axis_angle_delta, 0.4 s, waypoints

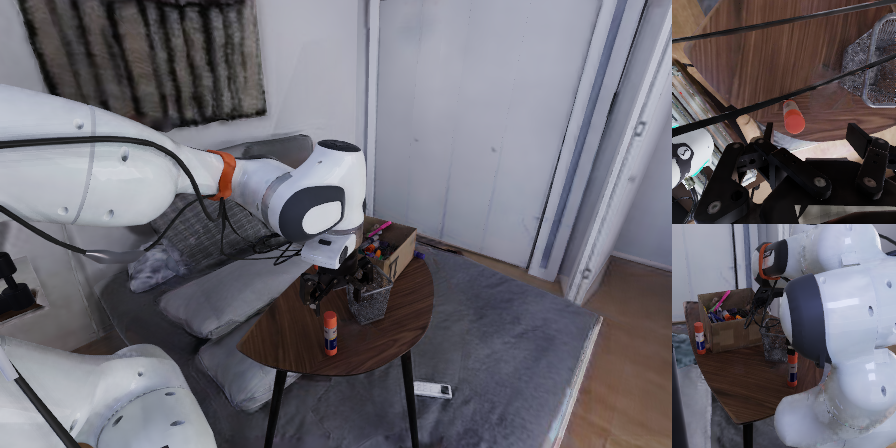R 361 -34 121, 6 7 -100, 85 -52 1, 87. Camera -76 -338 581, 73 51 -45, 56 -83 -1

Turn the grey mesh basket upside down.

position: 5.1 -6.2 0.2; rotation: 0.87 -0.49 0.02 27.4; gripper: 8.8
